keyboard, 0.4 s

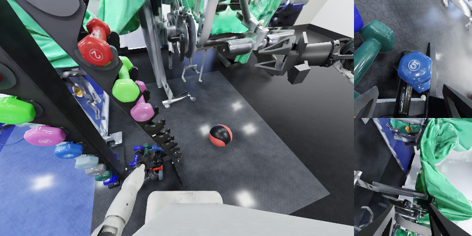R 286 194 382, -85 31 42, -32 -95 6, 46. L -234 990 312, 14 63 76, 68 -62 39, 88. Base. Camera 1168, 0 82 57, 100 0 0

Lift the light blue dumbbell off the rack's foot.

L> d4 f27 w4 k2 e1 l1
